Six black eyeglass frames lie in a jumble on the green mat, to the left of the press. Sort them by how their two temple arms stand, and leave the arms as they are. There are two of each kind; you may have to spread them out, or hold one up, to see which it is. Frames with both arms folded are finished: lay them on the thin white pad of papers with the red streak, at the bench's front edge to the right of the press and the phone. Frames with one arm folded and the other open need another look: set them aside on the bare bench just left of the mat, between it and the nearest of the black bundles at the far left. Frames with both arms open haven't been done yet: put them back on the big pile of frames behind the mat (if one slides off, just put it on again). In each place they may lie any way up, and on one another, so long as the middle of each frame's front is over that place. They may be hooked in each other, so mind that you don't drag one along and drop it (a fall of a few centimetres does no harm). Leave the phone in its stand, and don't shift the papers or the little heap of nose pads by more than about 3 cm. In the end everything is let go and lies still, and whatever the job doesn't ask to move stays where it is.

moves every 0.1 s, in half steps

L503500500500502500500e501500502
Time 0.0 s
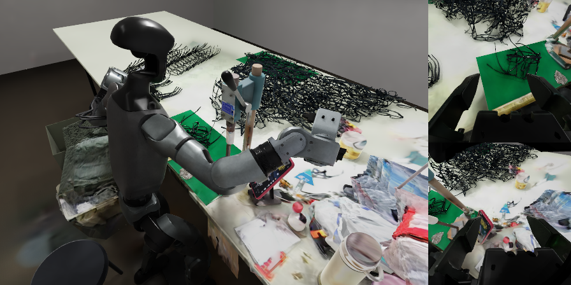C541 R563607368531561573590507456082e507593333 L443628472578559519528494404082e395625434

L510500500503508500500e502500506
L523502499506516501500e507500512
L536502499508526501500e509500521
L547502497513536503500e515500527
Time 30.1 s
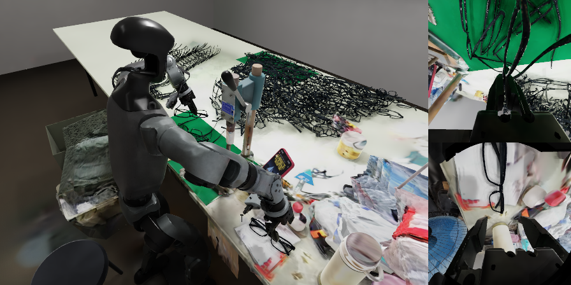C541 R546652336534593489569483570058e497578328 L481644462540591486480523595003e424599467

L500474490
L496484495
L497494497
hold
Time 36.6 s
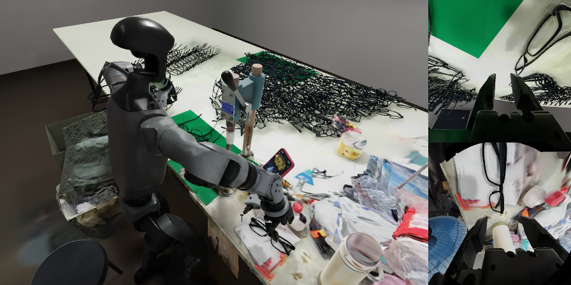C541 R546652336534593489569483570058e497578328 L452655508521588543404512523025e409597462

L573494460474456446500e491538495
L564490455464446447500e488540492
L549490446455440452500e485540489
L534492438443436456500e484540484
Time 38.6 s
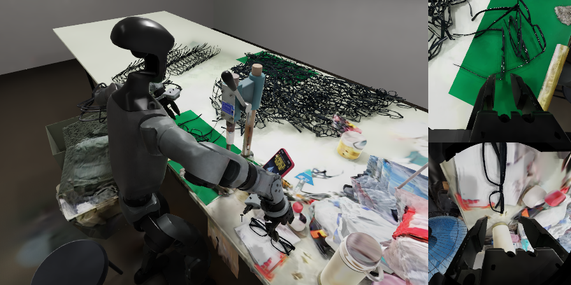C541 R546652336534593489569483570058e497578328 L460651467552581474448506414025e400615451

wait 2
L508510494498502501500
L515518493
L516522492
L515526493498498504500
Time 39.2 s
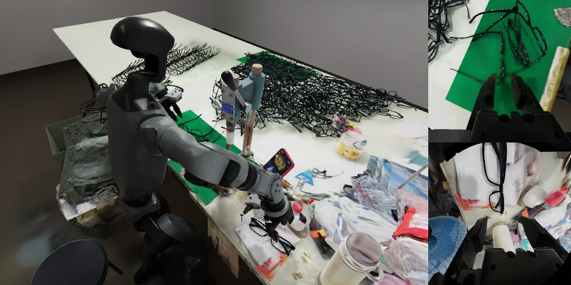C541 R546652336534593489569483570058e497578328 L463653465552581472447505415025e401616452

L515530493
L516532492
L510526497
L510524497
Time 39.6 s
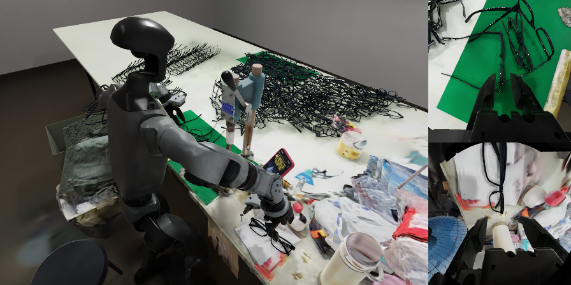C541 R546652336534593489569483570059e497578328 L466658464552581471447503415025e403618452

L512526495
L510522497
L507518499
L506516501
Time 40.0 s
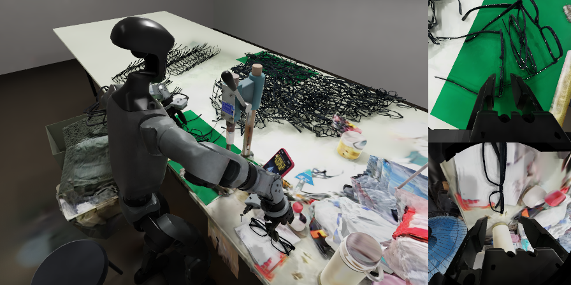C541 R546652336534593489569483570058e497578328 L467661463551581471448503415025e404620452

L504512502
L501506502
L500502503504500502474
L501502502503500500475
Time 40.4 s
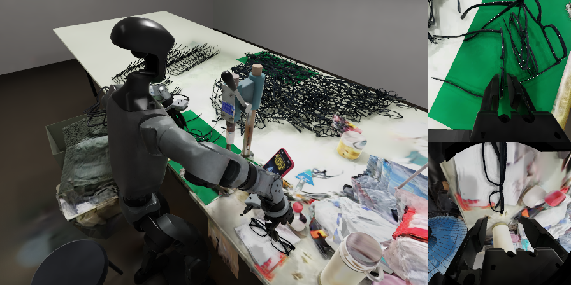C541 R546652336534593489569483570058e497578328 L468662463551581471448503415008e404620452

L501502502503500500487
L500502503
hold
hold
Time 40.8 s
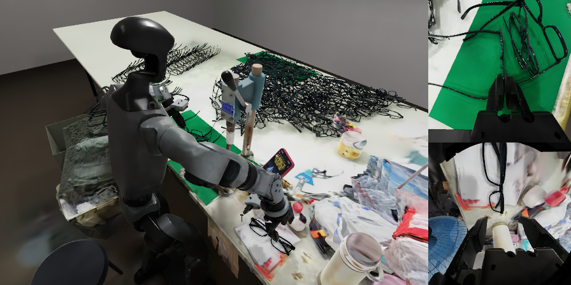C541 R546652336534593489569483570058e497578328 L468662463551581472448504415003e404620452

L488498505
L478494508
L471490511
L469488513
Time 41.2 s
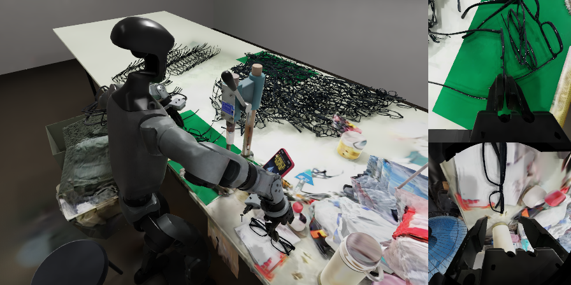C541 R546652336534593489569483570059e497578328 L465661464552581473447506416003e402619451

L467488514
L469490513
L474488509
L476484509
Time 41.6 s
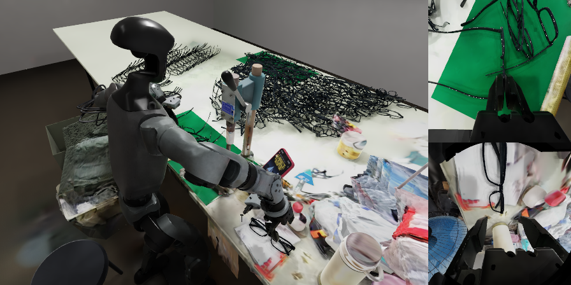C541 R546652336534593489569483570058e497578328 L459660466550582474449505414003e399617449

L476486509
L489476506
L503468500
L507468496
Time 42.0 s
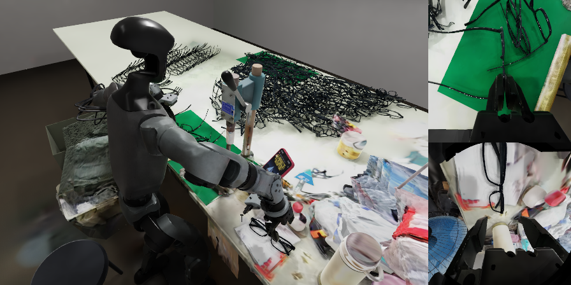C541 R546652336534593489569483570058e497578328 L457657467551582475448505414003e398615449

L509468495
L509468495e499476511
L509464495e500474513
L511462494
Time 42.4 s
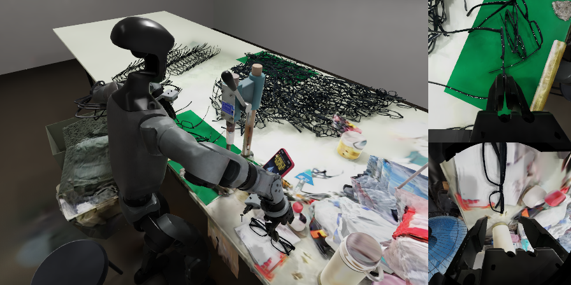C541 R546652336534593489569483570058e497578328 L458652466550583474448505415003e398612451

L512462495
L510470497
L510470497
L510468497
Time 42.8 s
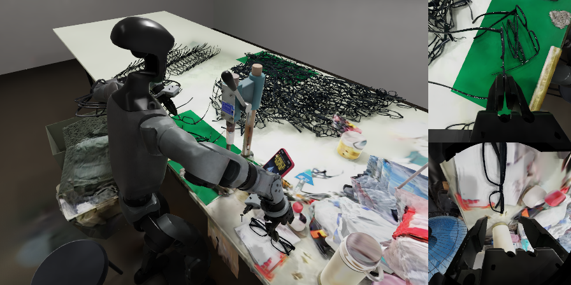C541 R546652336534593489569483570059e497578328 L460647466551582475449505414003e398610452

L512464495
L510464497
L507476496e501480507
L503486497e498484504
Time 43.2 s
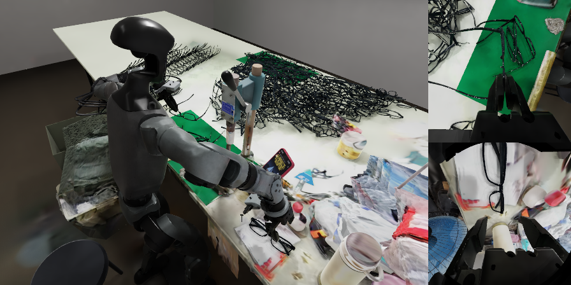C541 R546652336534593489569483570059e497578328 L461643466550582474448504415003e399608454

L502494496
L504494499
L502496499
L502496499
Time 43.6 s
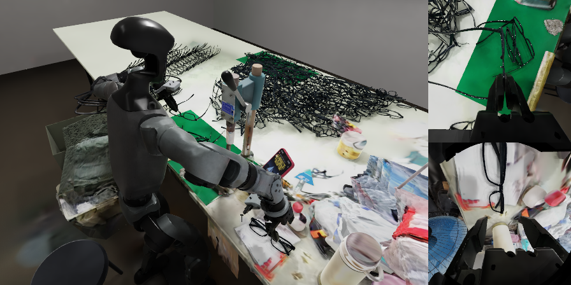C541 R546652336534593489569483570059e497578328 L461642466551582473448504415003e399607454

hold
hold
hold
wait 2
L503498503e501500502
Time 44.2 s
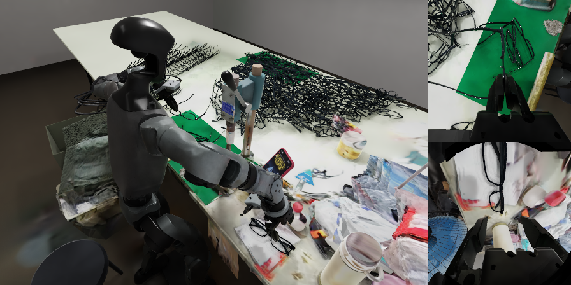C541 R546652336534593489569483570059e497578328 L461642466551582473448504415003e399607454

L510494515502496496498e505504503
L521490529505490488498e509512505
L531486544507486481498e512520505
L540480558508482475498e519524507
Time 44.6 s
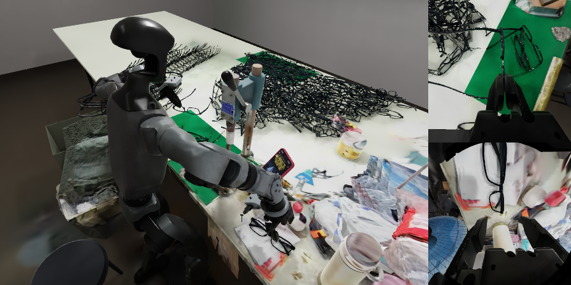C541 R546652336534593489569483570059e497578328 L466639471560577478454511412003e401609455

L547474570510478471498e527526511
L551472577510476468498e534528513
L558466582510476465498e541528515
L561462582509476464498e549526519
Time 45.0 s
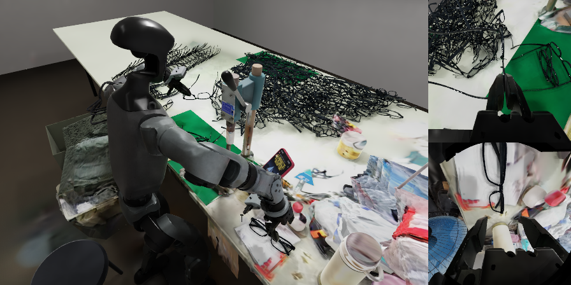C541 R546652336534593489569483570059e497578328 L476632484578562492471525408003e408614458

L564460580507476465498e555522519
L565458576506478466498e561516520
L569454570506480469498e565510522
L570452562507482471498e566502520
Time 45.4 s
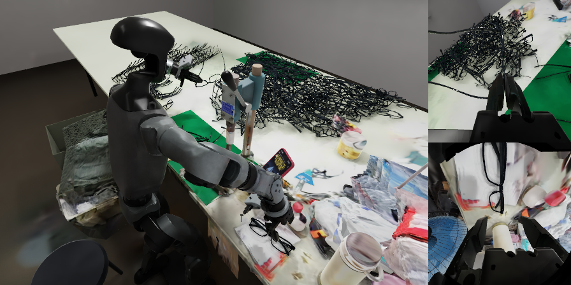C541 R546652336534593489569483570059e497578328 L487623496589545504488532406003e417617461

L569450552507484474498e567496518
L567450543506488476498e565490516
L565448534506490479498e563486513
L561450527506494482498e559482511
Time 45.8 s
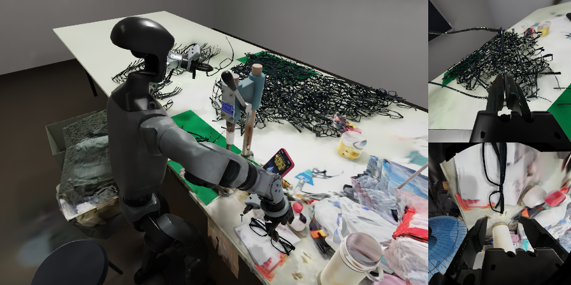C541 R546652336534593489569483570059e497578328 L500612506595527514503536407003e430615464

L557454518506496485498e550480508
L547460510507496489498e541480505
L538468505506498492498e531484503
L527476498506500495498e523490502
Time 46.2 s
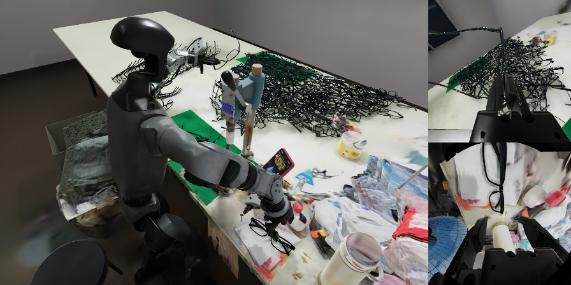C541 R546652336534593489569483570059e497578328 L507607509596520517509536407003e436613465

L516484497e513494500
L511488494
L511486494
L512486493
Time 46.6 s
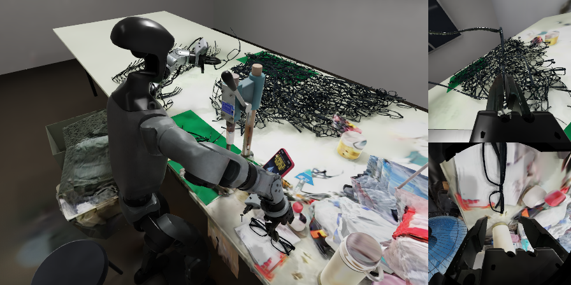C541 R546652336534593489569483570059e497578328 L508607509596520518509537407003e437612465

L509486492
L511488491
L508490494
L506492495
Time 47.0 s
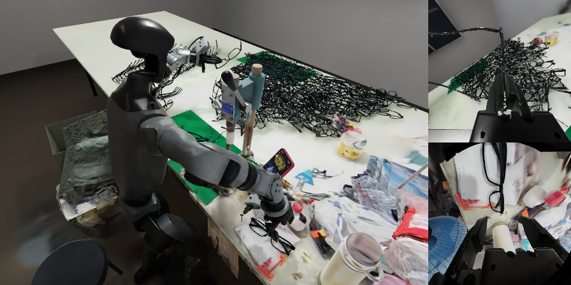C541 R546652336534593489569483570059e497578328 L509605508597520517509538408003e437612465

L503496497
hold
hold
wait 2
L507510499497500505498e506498501
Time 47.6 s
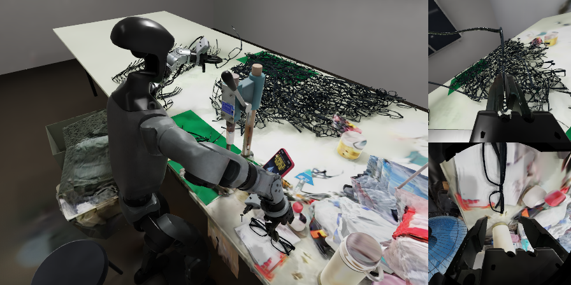C541 R546652336534593489569483570059e497578328 L509605508597519517508539408003e439612465

L526536500494498518498e523492499
L546572496490496535498e546486496
L558598491491492552498e563478492
L555606488497490565498e574466486
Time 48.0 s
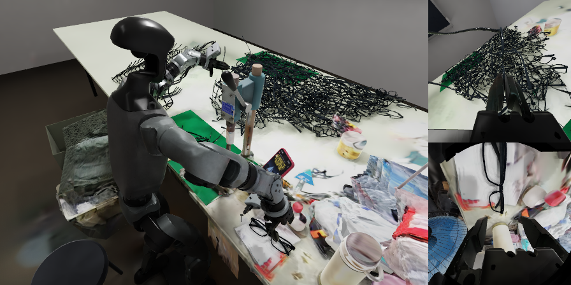C541 R546652336534593489569483570059e497578328 L519614505591538517502536407003e447608464

L540594492506486570498e574458480
L518574500515484568498e566456476
L499550508519484557498e550460479
L490530513518486540498e531474484
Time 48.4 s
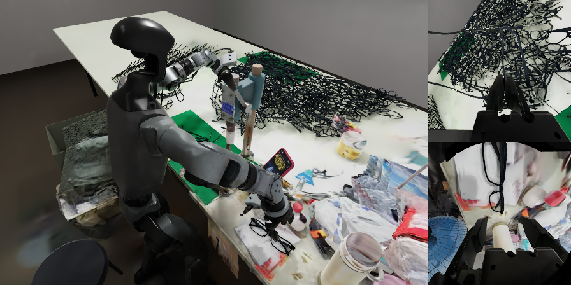C541 R546652336534593489569483570059e497578328 L524624504571565527494543410003e458601461

L489516512509492521498e515488493
L492508506505496509498
L495502504
hold
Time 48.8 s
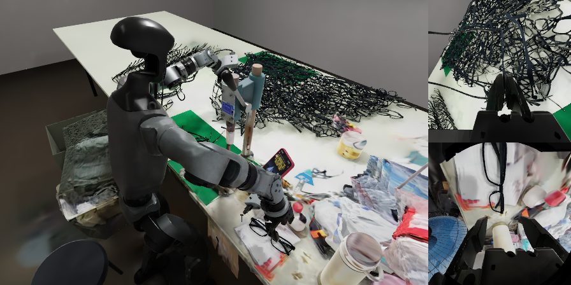C541 R546652336534593489569483570059e497578328 L523625505567568531494546411003e459600460

hold
hold
L499514498
L500524500
L500528500
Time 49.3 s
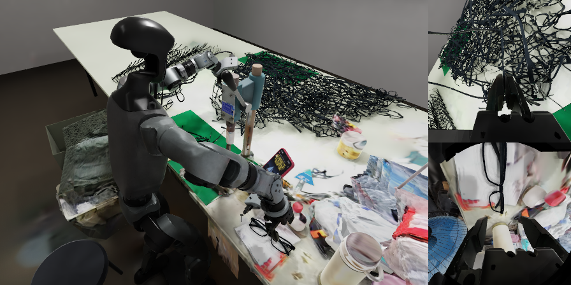C541 R546652336534593489569483570059e497578328 L522628505565569531493546411003e459602460

L503516500499500498532
L502506499499500498532
L503502497499500498522
L502498499499500498505
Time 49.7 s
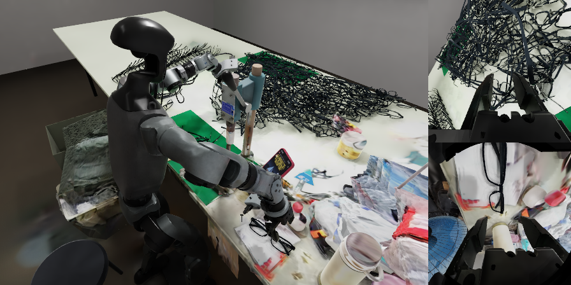C541 R546652336534593489569483570059e497578328 L522630505566569531493546412032e459602460

hold
hold
hold
L496490498
L491478495
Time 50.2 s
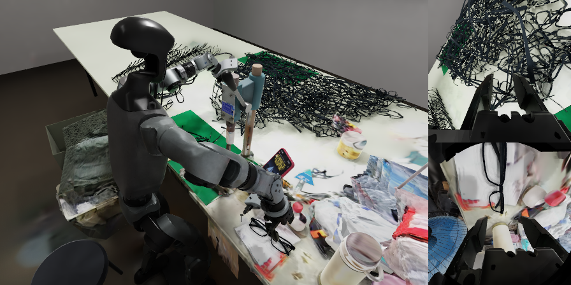C541 R546652336534593489569483570059e497578328 L522629506566569531494546411033e458602460

L488470492
L487470490
L488472492
L486474493
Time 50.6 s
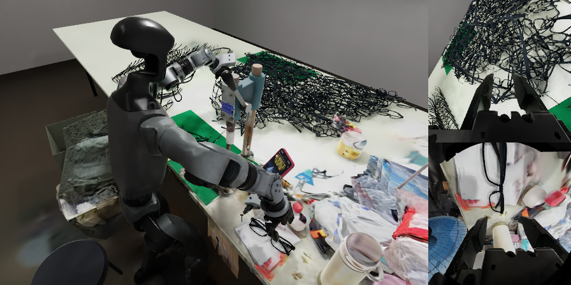C541 R546652336534593489569483570059e497578328 L520623504566568531494546411033e456602462

L485474492
L485470492
L492482494
L497492497
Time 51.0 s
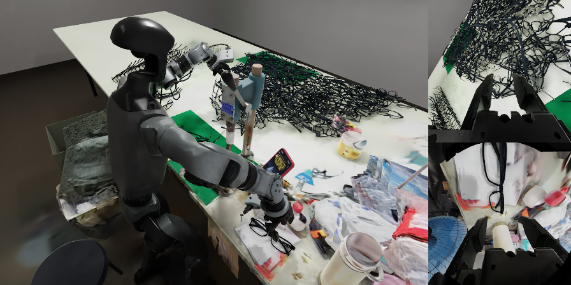C541 R546652336534593489569483570059e497578328 L518620503566569530494545411033e455601463

L502496499
L502496499
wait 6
Le498500501
L497502500503504500500e493504504
L494506499504508499500e484506508
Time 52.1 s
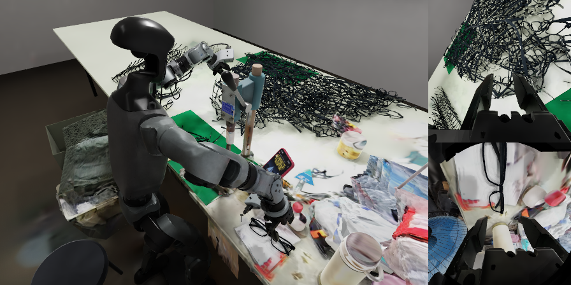C541 R546652336534593489569483570059e497578328 L517619503566568531493547412033e454601463

L492512499504512499500e473510512
L489520493504516499500e466512512
L487526487506520501500e459514513
L484532477506524501500e450514515
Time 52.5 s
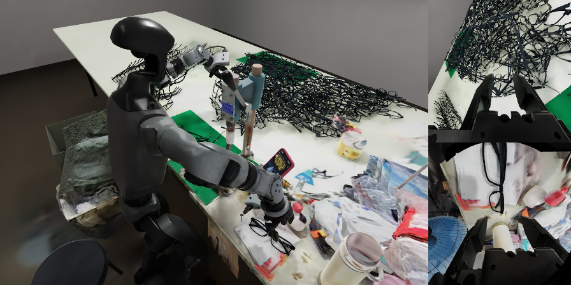C541 R546652336534593489569483570059e497578328 L514622503568568528485550415033e447603465

L482538466503528500500e443512513
L478546451498532501500e439510511
L472554438493534504500e435506510
L465562423485536504500e433500507
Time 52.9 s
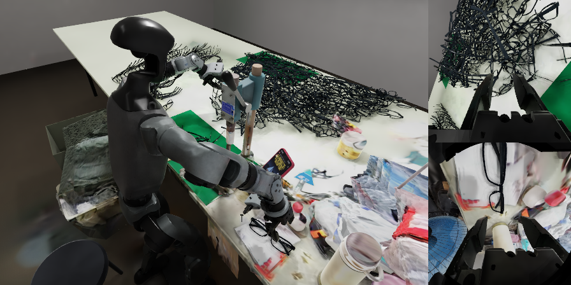C541 R546652336534593489569483570059e497578328 L509630498569570518471550418033e438604467

L456566412478534505500e432494502
L444568401471532506500e429488499
L435566390463526505500e431482495
L428560385455520506500e435476491
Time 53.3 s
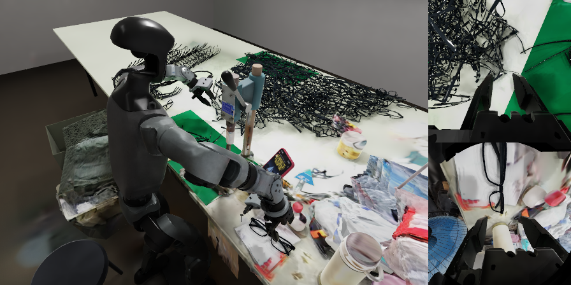C541 R546652336534593489569483570059e497578328 L498642482566575495453536419033e425602467

L424550381450512508500e440470487
L421540383445504509500e446466485
L421528389442494509500e452460483
L426516398442484509500e459458482
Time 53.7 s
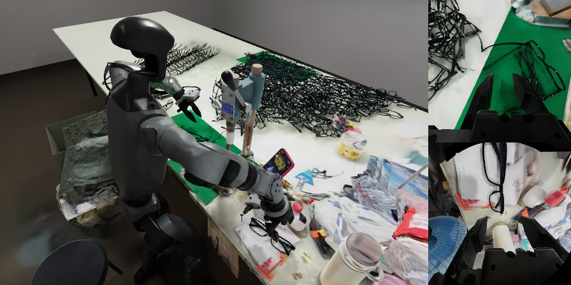C541 R546652336534593489569483570059e497578328 L482651460560573467449504414033e414595464

L432506408444476510500e466456481
L439500420446468513500e473456480
L448496437452464514500e482458481
L453496450456460516500e487460482
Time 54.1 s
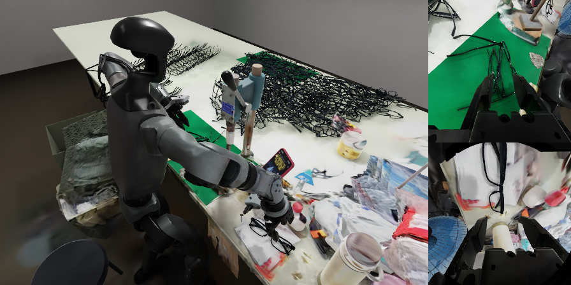C541 R546652336534593489569483570059e497578328 L472651448561567457462477410033e410588461

L459498464463460515500e492464484
L468498474470462514500e496468485
L477498485477468514500e500474490
L481498493483474511500e501480492
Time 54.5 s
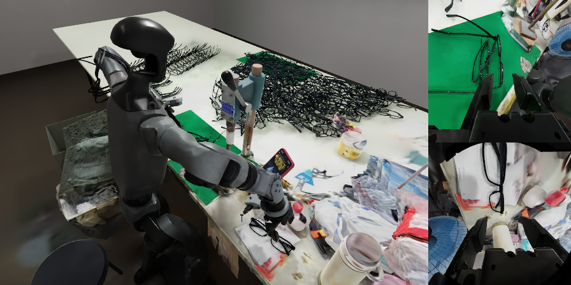C541 R546652336534593489569483570059e497578328 L466650442564565459485458411033e409582459

L486502499489482509500e501486494
L491504502494488505500e500494497
L491508502497492505500
L491506505498494504500
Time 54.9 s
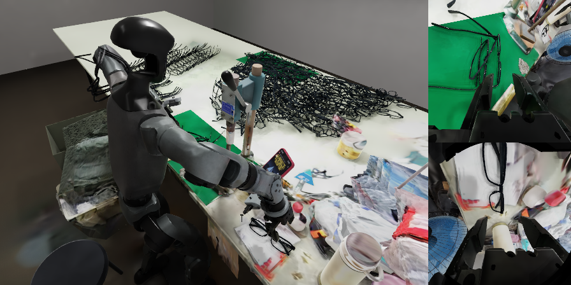C541 R546652336534593489569483570059e497578328 L465649441565564460490455411033e409581458

L491506505498494504500
L491506505498496504500
L494506505
L495504504
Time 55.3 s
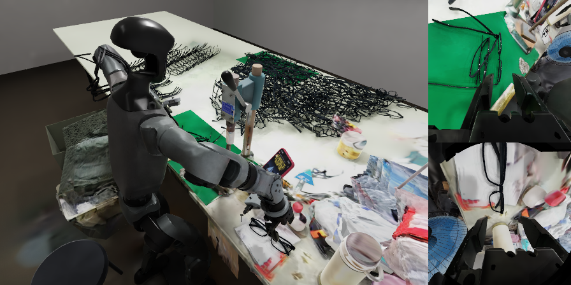C541 R546652336534593489569483570059e497578328 L464650442565565460492454412033e409581458

L497502503
hold
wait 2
L510508497500498500491
L518514493498498501491
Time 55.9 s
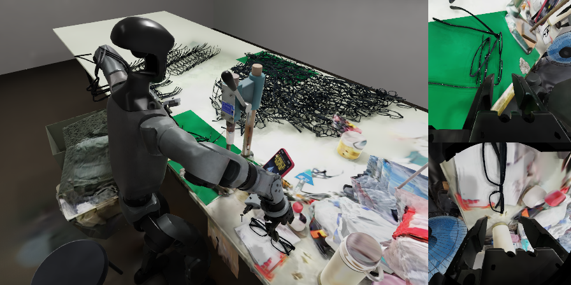C541 R546652336534593489569483570059e497578328 L465651441565565460493453412028e409582459

L520516493498498501495
L522518495
L523518494
L526520491
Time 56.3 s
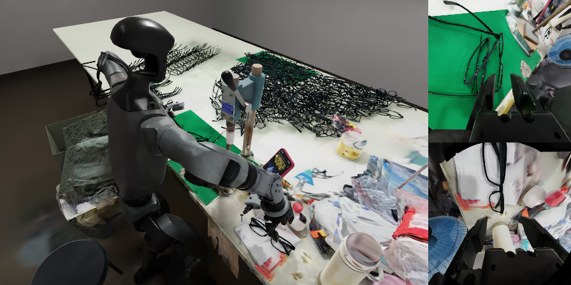C541 R546652336534593489569483570059e497578328 L469654439565564460494452413025e409588461

L519514495
L518516493503500500500
L519516492
L518512493
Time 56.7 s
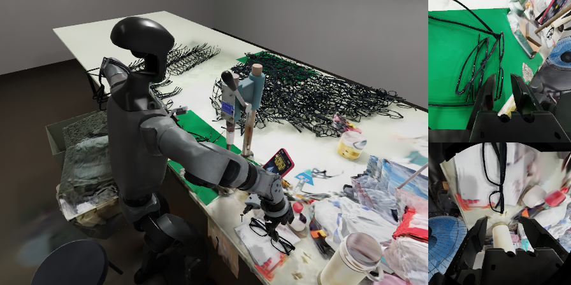C541 R546652336534593489569483570059e497578328 L472657437565564460495451413025e410593462

L512508498
L512508498
L510504497
L508500501
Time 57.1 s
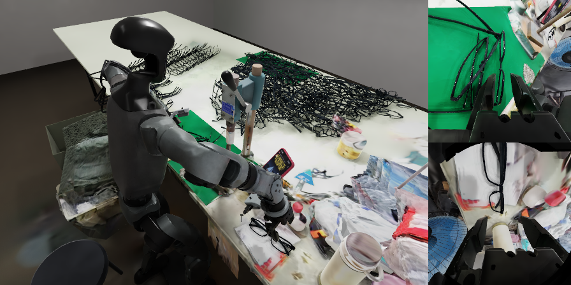C541 R546652336534593489569483570059e497578328 L473659437565565461496451413025e411596463

L504498502503502497475
L504498502503502497475
L506496501503502497488
hold
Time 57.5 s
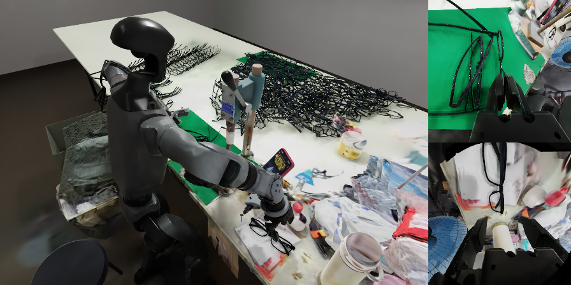C541 R546652336534593489569483570059e497578328 L473658437565565461496452412004e411596463

hold
hold
L502486496
L499476493
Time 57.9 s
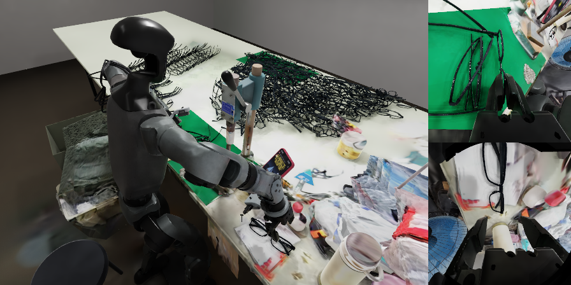C541 R546652336534593489569483570059e497578328 L473657437565565461494453412004e411595463

L501478494
L502476496
L502470499
L500466500
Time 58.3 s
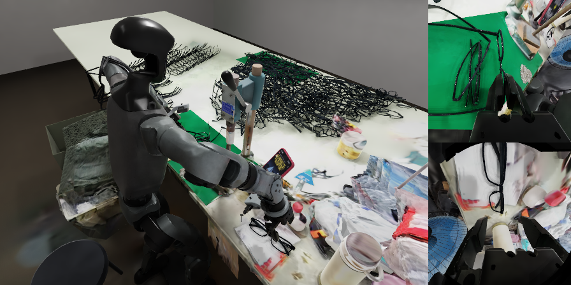C541 R546652336534593489569483570059e497578328 L473654437565566462494455411004e410591462

L503464497
L503464497
L502464496
L500474497
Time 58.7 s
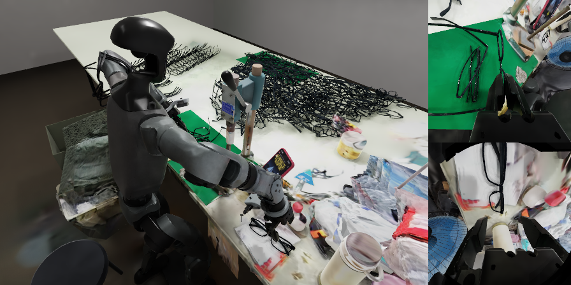C541 R546652336534593489569483570059e497578328 L473647437565566462494455411004e410585460

L502474499
L501470502
L501464502
L503464500
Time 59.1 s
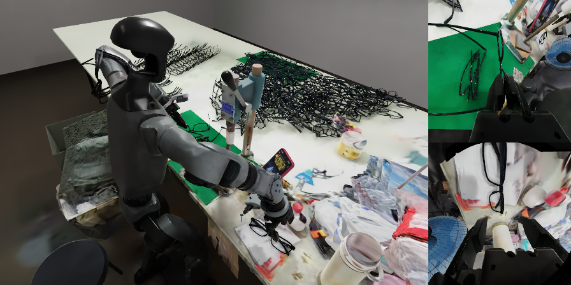C541 R546652336534593489569483570059e497578328 L473643438565566462494455411004e409581458

L503466500
L503478500
L500490500
hold
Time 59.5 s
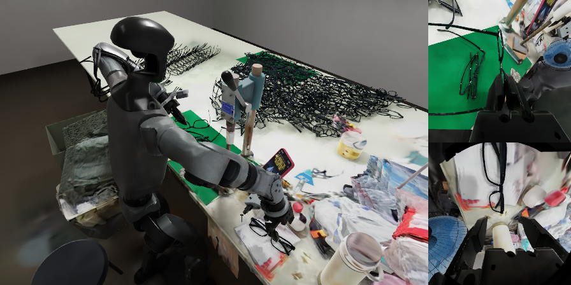C541 R546652336534593489569483570059e497578328 L474639437565565461493454411004e409578457

hold
hold
hold
hold
